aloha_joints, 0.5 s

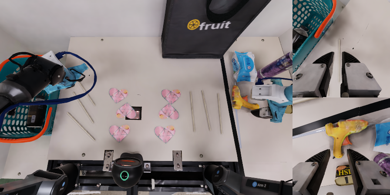R joints -38 104 -70 1 60 -113, 272 -483 32, 1 0 -100, 97 -24 1, 51. L joints -11 99 -63 21 47 -60, 369 288 51, 28 22 -94, 62 -78 0, 21. Camera 143 -25 585, 28 1 -96, 1 -100 -1
[-0.187, 1.725, -1.099, 0.367, 0.813, -1.055, 0.22, -0.659, 1.807, -1.218, 0.017, 1.050, -1.968, 0.53]

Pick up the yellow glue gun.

[-0.187, 1.725, -1.099, 0.367, 0.813, -1.055, 0.22, -0.661, 1.833, -1.180, 0.018, 0.997, -1.971, 0.52]
